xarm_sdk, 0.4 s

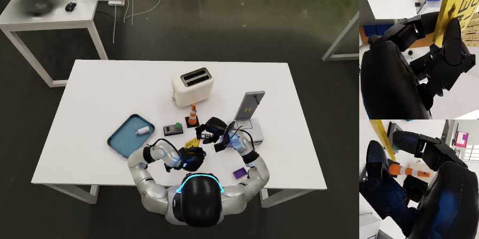R 272 -45 186, -21 47 -86, 48 81 33, 17, tips 6 73 129, 4 98 125, -40 45 61. L 224 0 166, 83 -9 -55, 41 77 50, 5, tips 0 -83 127, 0 -90 130, -41 -42 56. Camera -120 48 1046, 50 1 -87, 1 -100 0
right.set_servo_cartesian([272.1, -45.0, 186.0, 159.0, -23.4, 157.9])
right.set_gripper_position(154)
right.move_thumb(5.7, 73.1, 129.3)
right.move_index(4.2, 97.8, 125.4)
right.move_middle(-40.2, 44.5, 60.9)
left.set_servo_cartesian([223.8, -0.4, 165.9, 137.8, 42.5, 120.7])
left.set_gripper_position(44)
left.move_thumb(-0.4, -82.5, 126.5)
left.move_index(-0.1, -90.5, 129.5)
left.move_middle(-40.8, -41.9, 55.7)

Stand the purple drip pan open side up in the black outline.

right.set_servo_cartesian([272.6, -104.1, 198.2, 165.8, -22.0, 145.6])
right.set_gripper_position(210)
right.move_thumb(5.7, 73.2, 129.3)
right.move_index(4.3, 97.5, 125.3)
left.set_servo_cartesian([236.9, 13.5, 175.3, 150.6, 43.5, 137.4])
left.set_gripper_position(0)
left.move_thumb(-0.5, -82.2, 126.6)
left.move_index(-0.3, -91.0, 129.7)
